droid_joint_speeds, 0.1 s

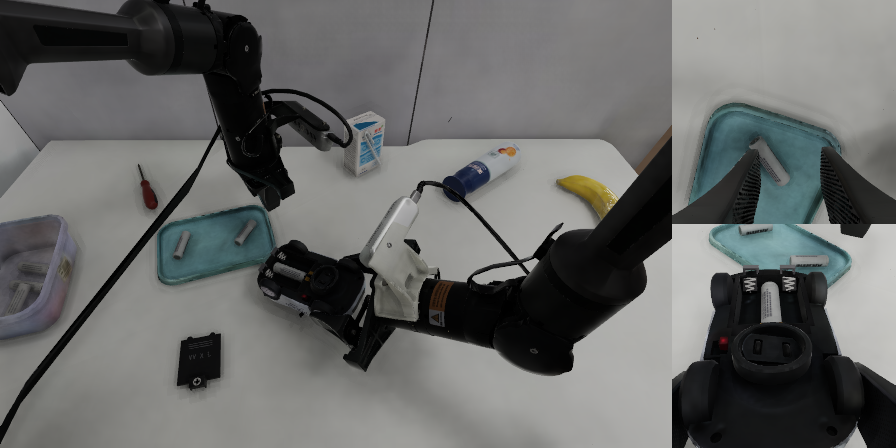R joints 39 113 -22 -17 -59 -8, 244 -25 68, 46 74 -49, 87 -48 8, 80. L joints -28 126 -101 0 65 24, 400 81 85, 4 -5 -100, -79 -61 1, 33. Camera 3 -15 465, 66 -2 -75, -2 -100 1

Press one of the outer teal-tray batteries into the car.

[0.00, 0.00, 0.00, 0.00, 0.00, 0.00, 0.61, 0.11, 0.30, -0.26, 0.06, 0.27, -0.91, 0.66]
